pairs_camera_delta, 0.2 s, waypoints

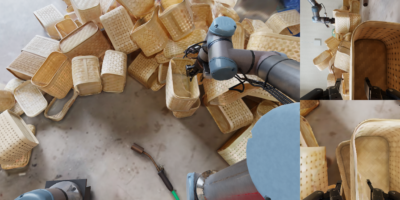R 224 -105 790, -2 41 91, -100 -2 -2, 45. L -778 207 770, 76 -57 32, -3 46 89, 45. Camera 956, 2 -42 -91

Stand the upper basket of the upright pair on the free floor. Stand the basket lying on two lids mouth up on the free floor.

R: position x=+0 y=+4 z=+7 rotation rx=-0.2 ry=+0.0 rz=+0.0 grip=-1 | L: position x=+12 y=-10 z=+4 rotation rx=-0.1 ry=-0.2 rz=+0.1 grip=+1
